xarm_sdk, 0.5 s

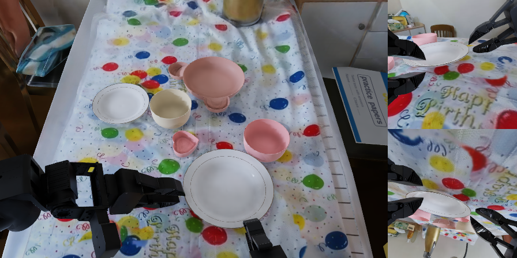R 300 -321 42, 85 9 -52, 49 20 85, 23. L 383 -169 40, 25 -83 -50, -13 49 -87, 24. Camera 16 -203 699, 64 0 -77, 0 -100 0
right.set_servo_cartesian([300.4, -320.6, 41.7, 121.3, 7.1, 100.4])
right.set_gripper_position(205)
left.set_servo_cartesian([383.3, -168.5, 40.1, -120.1, 1.0, -163.8])
left.set_gripper_position(212)

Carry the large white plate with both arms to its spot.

right.set_servo_cartesian([309.5, -320.0, 36.7, 121.3, 7.1, 100.3])
right.set_gripper_position(200)
left.set_servo_cartesian([385.2, -176.8, 35.1, -119.8, 1.0, -164.0])
left.set_gripper_position(197)
